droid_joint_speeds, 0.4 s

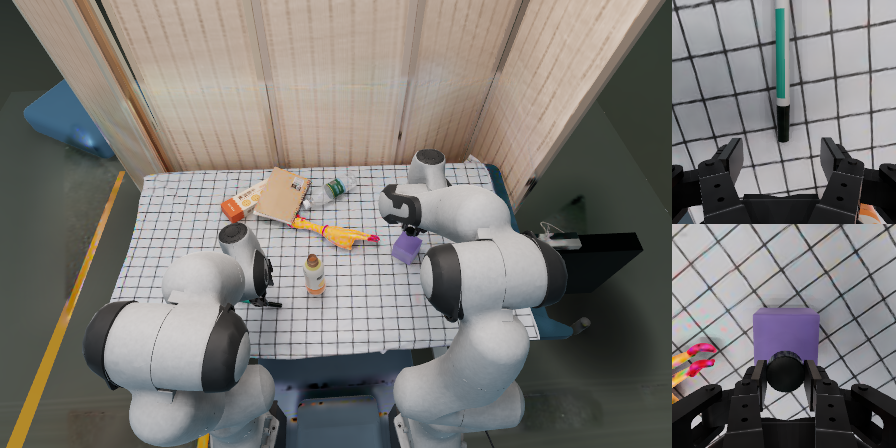R joints -6 8 7 -131 -1 138 -8, 527 -244 153, 0 0 -100, -58 -81 0, 27. L joints 12 -13 -22 -165 -21 152 -116, 344 202 101, -1 -9 -100, 99 -17 0, 57. Camera -163 -13 1219, 56 0 -83, -1 -100 -1

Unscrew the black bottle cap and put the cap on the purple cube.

[0.00, 0.17, 0.00, -0.04, -0.04, 0.21, 0.02, 1.00, 0.01, 0.41, -0.05, 0.01, 0.02, 0.40, -0.03, 0.58]
